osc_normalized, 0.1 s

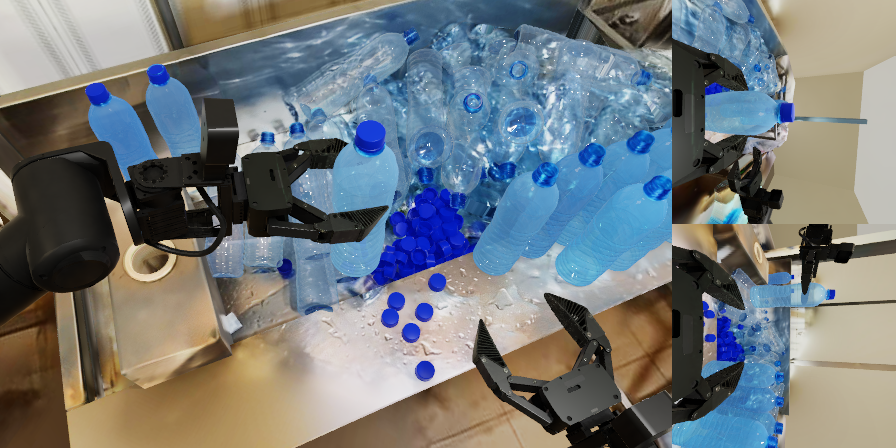R 466 -117 226, 72 69 -9, 69 -72 1, 95. L 494 74 339, 57 -80 -19, -81 -59 1, 72. Camera 172 2 797, 47 19 -86, 38 -93 0

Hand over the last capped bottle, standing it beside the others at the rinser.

[0.001, 0.000, -0.010, 0.000, 0.000, 0.000, -0.99, -0.004, 0.036, 0.000, -0.007, -0.001, 0.024, 0.34]
